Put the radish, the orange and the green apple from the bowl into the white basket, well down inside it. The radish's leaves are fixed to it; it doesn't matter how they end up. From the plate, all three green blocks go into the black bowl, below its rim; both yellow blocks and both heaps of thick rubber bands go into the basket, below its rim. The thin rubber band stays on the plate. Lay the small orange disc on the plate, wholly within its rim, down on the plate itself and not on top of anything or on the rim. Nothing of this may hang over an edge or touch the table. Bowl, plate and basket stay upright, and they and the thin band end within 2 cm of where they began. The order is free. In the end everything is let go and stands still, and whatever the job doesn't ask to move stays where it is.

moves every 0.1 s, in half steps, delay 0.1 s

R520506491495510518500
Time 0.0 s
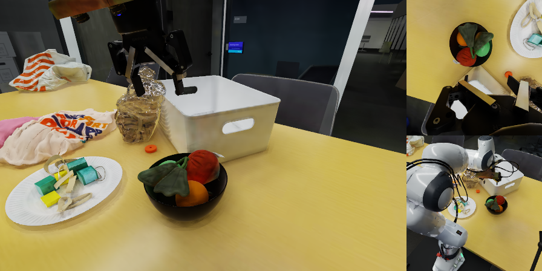C528 R479529346518598507408514536088e403434246

R537512484488520537500
R565530476496532536500
R587544479503540526500
R597568479513544513500
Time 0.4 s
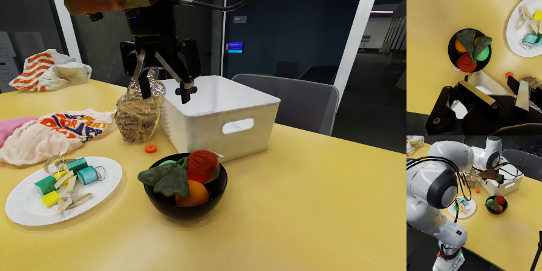C528 R485532342506600504413503549088e407434250

R595584479520548503500
R571588488518538499500
R541588490512528497500
R516558497506516500500
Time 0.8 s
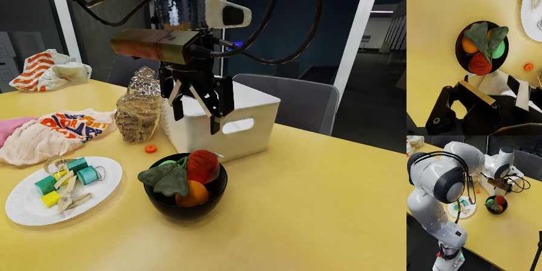C528 R498547338506599510423498564088e413434256

R504528504504510500500
R502506506504506500500
R502496506504506500500
R502494504504506500500
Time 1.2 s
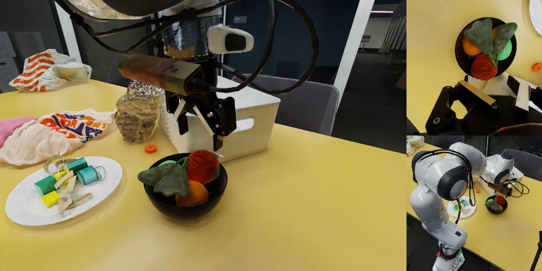C528 R498549338507599510424498566088e414435258

R500496504504504500500
R500496504504504500500
R500496504
R500496504
R500496504
R500496504
R500496502
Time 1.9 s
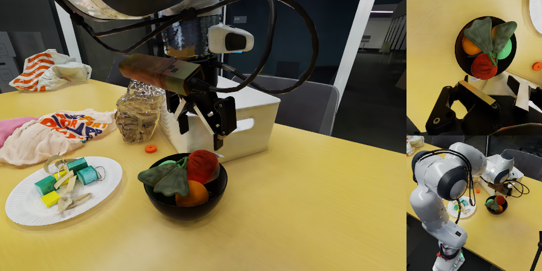C528 R498549338507599511425498566088e414435258

hold
hold
hold
hold
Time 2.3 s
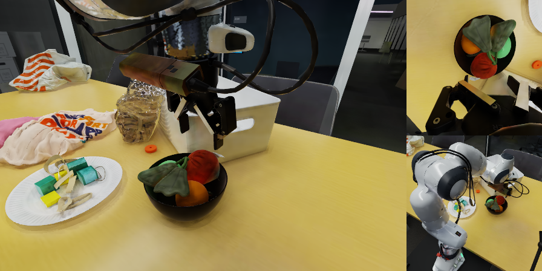C528 R498549339507599512426497567088e414435258

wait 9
R500528504506498498500
R500556506512496493500
R500582506512496493500
R500598502506494496500
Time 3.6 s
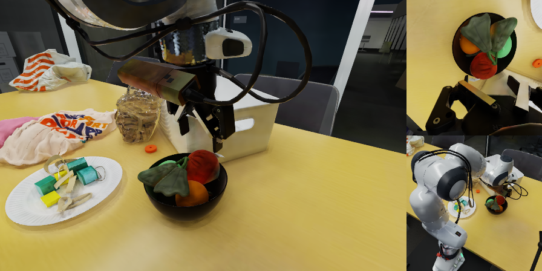C528 R498553339509598517427495568088e415435259

R502592504502494498500
R506580508500492498500
R507564510500492498500
R507552510498492498500
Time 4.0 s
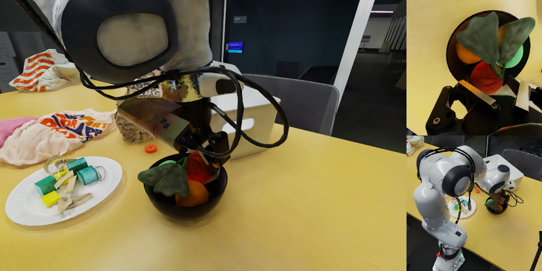C528 R497565338510598518426495568088e418436263

R506536508498494500500
R506522508498494500500
R506514508500494498460
R509508510500494498460
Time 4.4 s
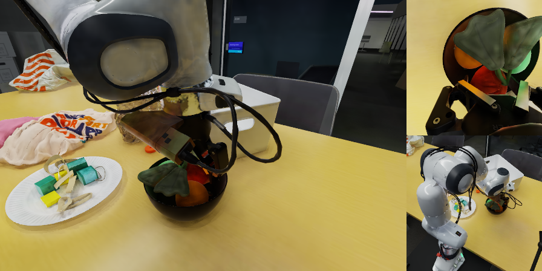C528 R497568338510598518427495568081e420436266

R507508510500492498460
R504510508498492500460
R504510508498494500460
R504510508498494500460
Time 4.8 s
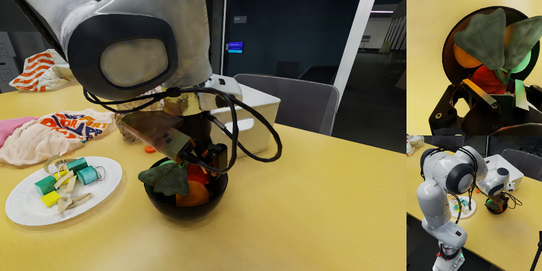C528 R497568338510598518426495567075e420436266

R504510508498494500460
R504510508498494500490
R504510508498494500490
R504510508498494500490
R506510506
R506496504
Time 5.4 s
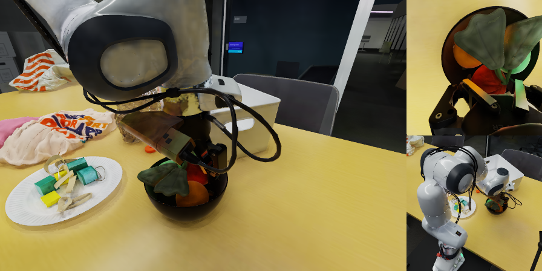C528 R497569339510598518425495566075e420436266

R504484500
R502472498
R498460496
R496446492
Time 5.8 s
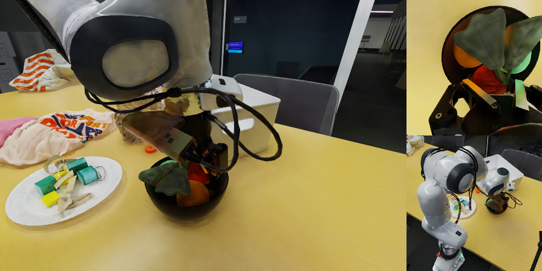C528 R498568339510598518425496566075e419436266

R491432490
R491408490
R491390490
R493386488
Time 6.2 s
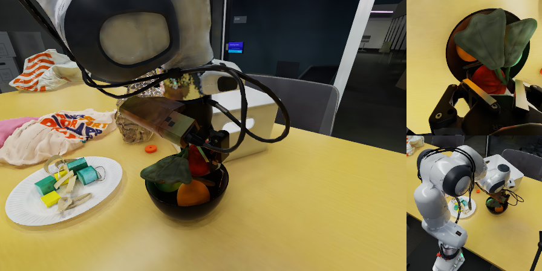C528 R497557340510598519423495564068e415435260

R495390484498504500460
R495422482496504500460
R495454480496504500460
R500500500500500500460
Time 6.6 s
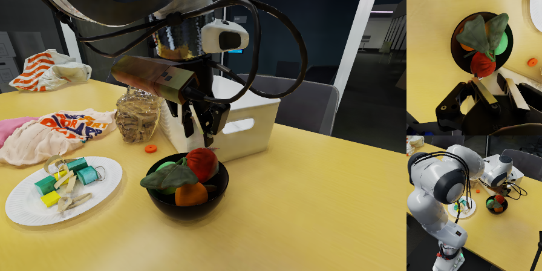C528 R497546340510597521423494563043e412434254

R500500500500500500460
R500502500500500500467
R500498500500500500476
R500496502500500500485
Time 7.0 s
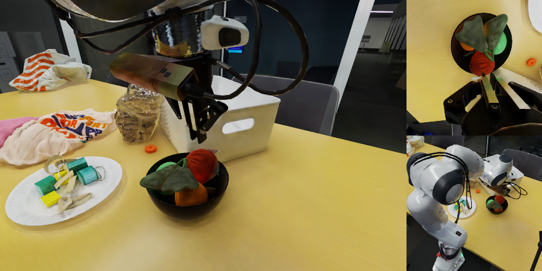C528 R497547340510597521423494563007e412434254

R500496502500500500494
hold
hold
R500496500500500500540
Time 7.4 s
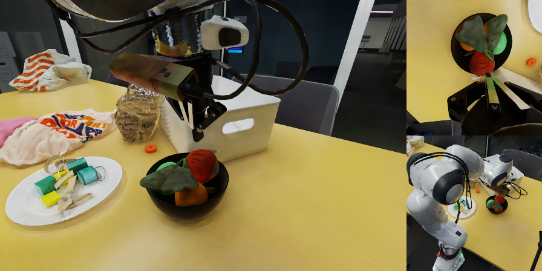C528 R497547340510597521423494563000e412434254

R500496500500500500540
R500496500500500500540
R500496500500500500540
R500496500500500500540
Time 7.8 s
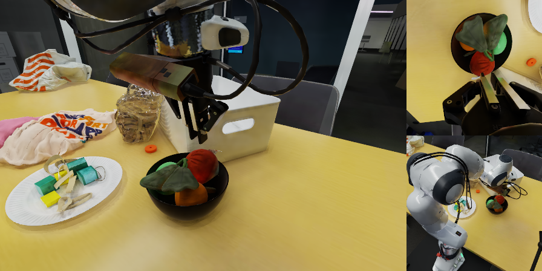C528 R497547340510597521423494563028e412434254

R500496500500500500540
R500496500500500500540
R500496500500500500540
R500498500500500500534
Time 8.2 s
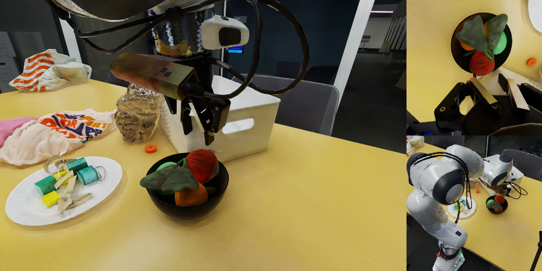C528 R497546340510597521423494563066e412434254

R500498500500500500526
R498500500500500500518
R498500498500500500509
hold
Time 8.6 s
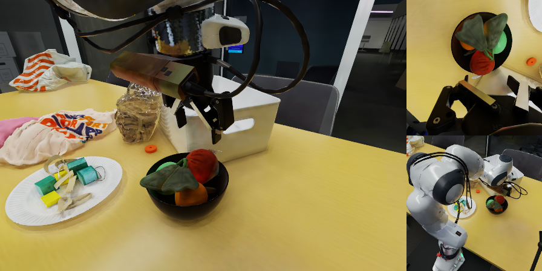C528 R497546340510597521423494563088e412434254

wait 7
R500524500498492498500
R502546502494484496500
R502570504494482496500
R506588506494484496500
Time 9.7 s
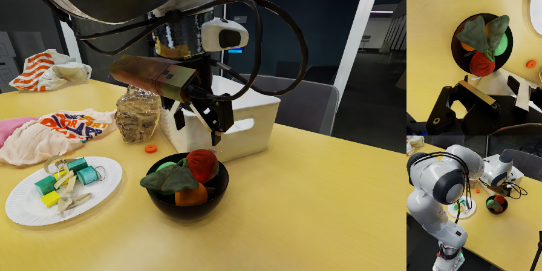C528 R497551340509598520419496558088e413435257

R506596508496490496500
R508598508498494496500
R508582506
R508566504
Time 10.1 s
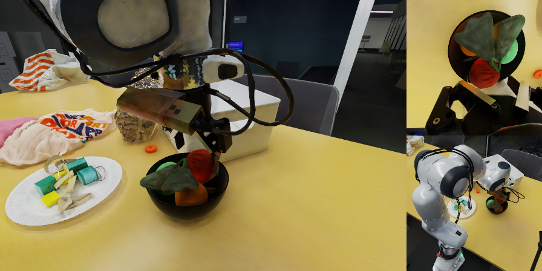C528 R497562340510598519417497556088e417435262

R506550504
R506542504
R504530504
R504522502
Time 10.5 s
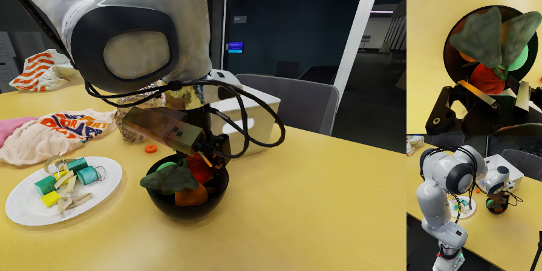C528 R497567340510598518417498556088e420436266

R504514502
R504510502
R504510502
R504510502
R504510502
R504510502
R504510502
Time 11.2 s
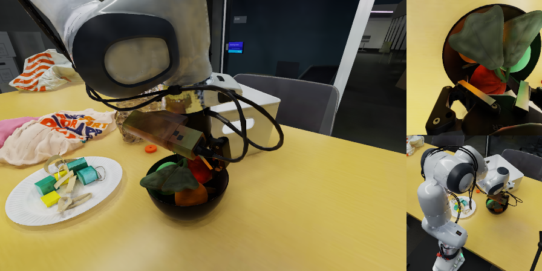C528 R497568340510598518417498556088e420437267

R502510502
R502508500
R502504500
hold
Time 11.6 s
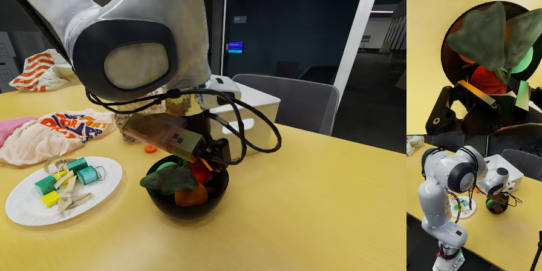C528 R497569341510598519417498556088e420437268

hold
hold
R502500500500500500460
R502500500500500500460
R502500500500500500460
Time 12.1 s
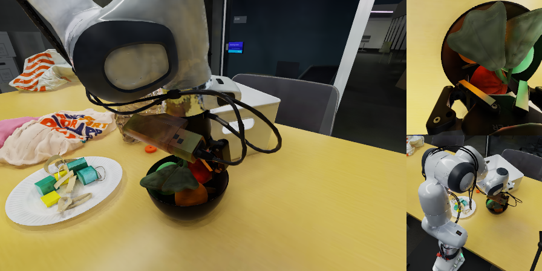C528 R497569341511598519417498556077e421437268

R502500500500500500460
R502500498500500500460
R502500498500500500460
R502500498500500500460
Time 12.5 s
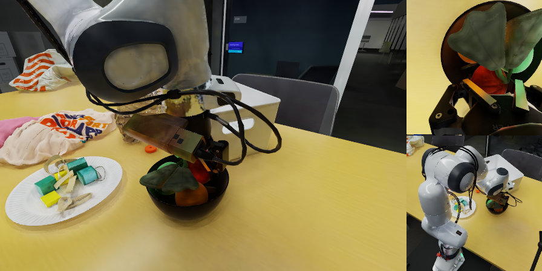C528 R497569341511598519417498556075e421437268

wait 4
R498488498
R496478496
R494468494
R492456492
R489442491
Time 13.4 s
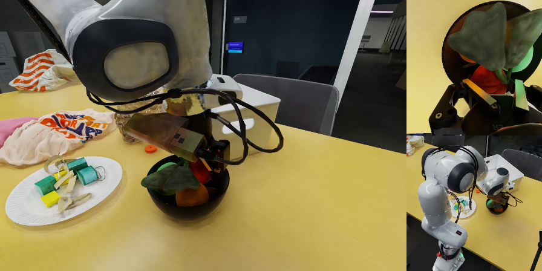C528 R498568341511597520417499555075e420436266

R485432489
R485410489
R487392489
R491390488496504504490
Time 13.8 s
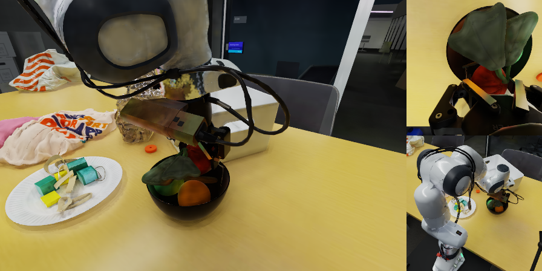C528 R497559341511597520416498554075e416435261

R493392486496504502490
R495424486496506502490
R495454486494506502490
R495478486494506502490
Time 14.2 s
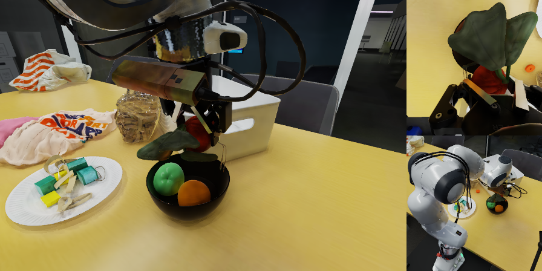C528 R497547341510597522415497553075e412434254

R497488488492506500490
R499490488492506500490
R499490488492506500490
R497490488494506500490
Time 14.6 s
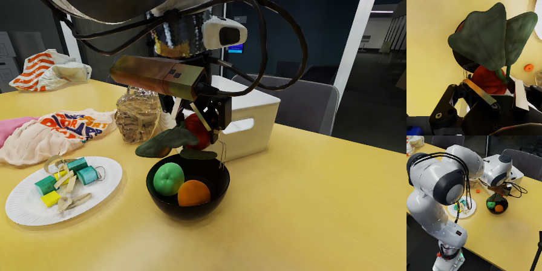C528 R497547340510597521415497553075e412434254

R497488490494506502490
R497488490494506502490
R497488490494506502490
R497488490494506500490
R499488490494506500490
R500488492494504500490
R498488492496504500490
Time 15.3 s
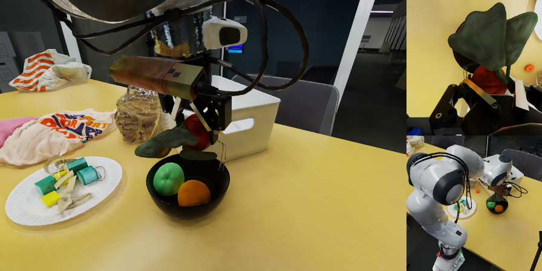C528 R497547340510597520416497554075e412434254

R498488494496504500490
R498488494
R498488494
R498488494
R498488494
R498490494
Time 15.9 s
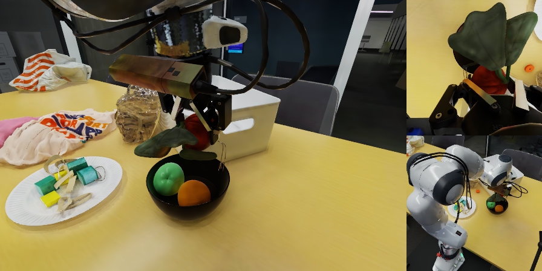C528 R497546340510598519416498555075e411434253

R498492496
R500496498
hold
hold
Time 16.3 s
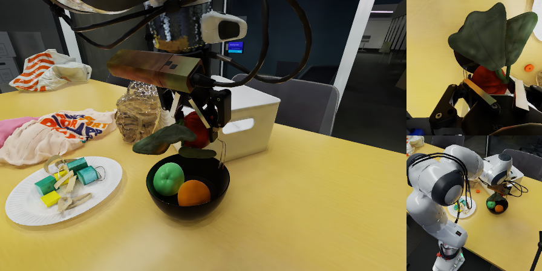C528 R496545339510598519417498555075e411434253

hold
R500466500492504504490
R500430500486508509490
R507386512481514511490
R513360525477518515490
